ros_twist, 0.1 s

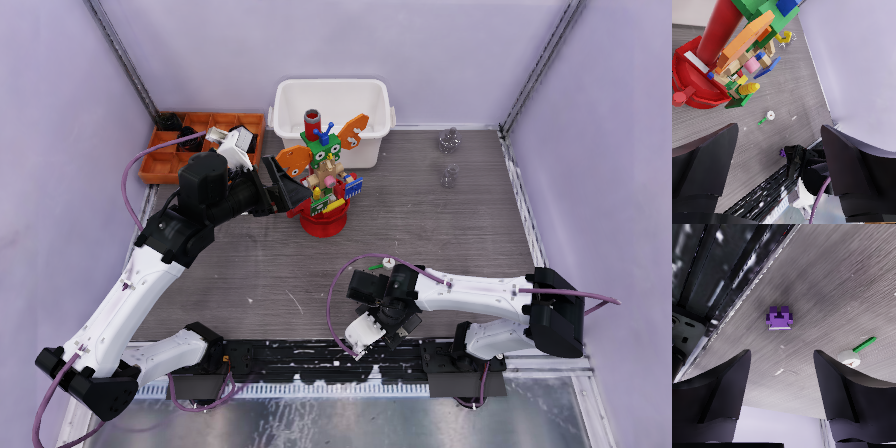R 94 -142 66, 2 2 -100, 75 66 2, 66. L 256 91 344, 69 -64 -34, -33 -69 64, 86. Camera -171 7 968, 49 -1 -87, -1 -100 0

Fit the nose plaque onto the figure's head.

right_twist: {linear: {x: -0.001, y: 0.001, z: -0.004}, angular: {x: 0.00, y: 0.00, z: 0.00}}
right_gripper: {position: 0.066}
left_twist: {linear: {x: 0.000, y: 0.000, z: 0.000}, angular: {x: 0.00, y: 0.00, z: 0.00}}
left_gripper: {position: 0.086}
